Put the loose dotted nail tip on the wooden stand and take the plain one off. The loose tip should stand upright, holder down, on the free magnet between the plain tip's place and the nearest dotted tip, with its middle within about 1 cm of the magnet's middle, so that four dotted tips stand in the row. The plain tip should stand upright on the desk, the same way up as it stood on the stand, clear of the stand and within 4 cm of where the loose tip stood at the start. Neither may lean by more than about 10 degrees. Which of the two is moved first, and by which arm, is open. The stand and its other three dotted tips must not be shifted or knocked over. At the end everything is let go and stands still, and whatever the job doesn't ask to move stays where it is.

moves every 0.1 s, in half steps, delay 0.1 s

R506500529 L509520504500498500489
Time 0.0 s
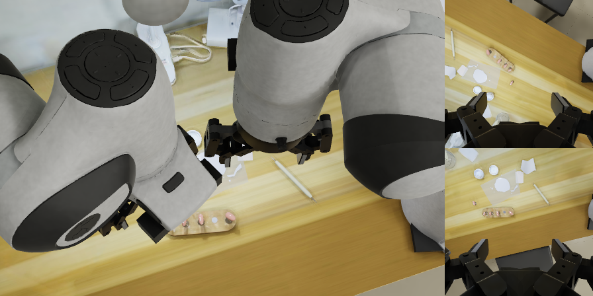C570 R512674309499600499600501505085e632591317 L477676296497600499429497430085e397590212

R515500558 L517540506500496500489
R520500585 L524558509500494500491
R528502600 L532580508500494500489
R536506603 L536592508497492501489
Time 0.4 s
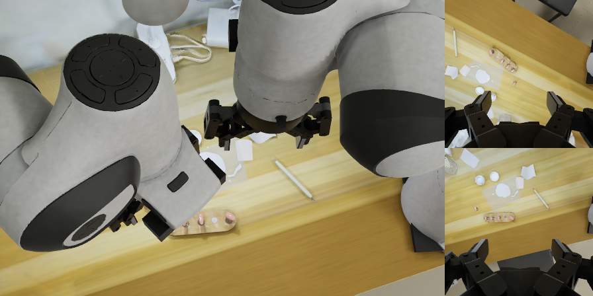C570 R513673318498600498600502503085e633592317 L479681298498600500429499429073e399589215

R539508600 L540598508497492501489
R536508574 L533580505497492501495
R535508572 L536582504497492501489
R536508574 L539586505497492501489
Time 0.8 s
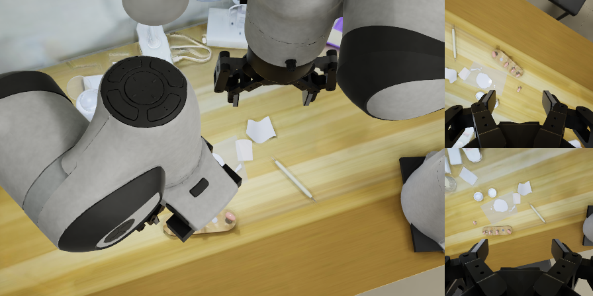C570 R516673331497600498600503503085e636593316 L484692300498600501431499428060e406586221

R537510586 L543594507496492498491
R533510566 L534578503496492500500
R531508561 L534582503496492500489
R530508558 L539584503497492501489
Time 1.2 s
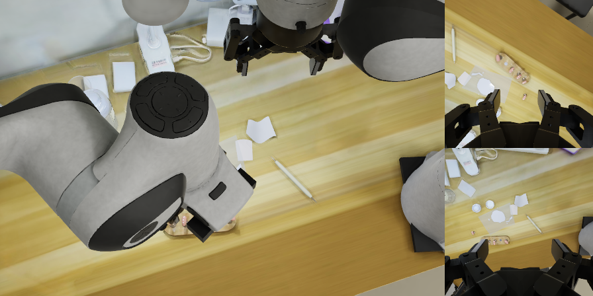C570 R519673343497600498600503503085e637593316 L489704302499600501433499426044e415583230

R529506565 L546594506498492499492
R524506551 L537576502497492501500
R523504550 L538582504496492500490
R520502551 L540584508497492501490
